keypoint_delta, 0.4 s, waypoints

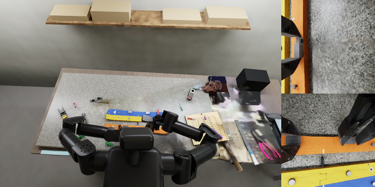R 46 1310 477, -42 91 2, 7 1 100, 20. L -101 1311 485, 3 87 50, -100 0 7, 46. Camera 1344, 0 85 53, 100 0 0

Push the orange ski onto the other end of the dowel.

R500501505502501520499501480 L501500505545499497455499503
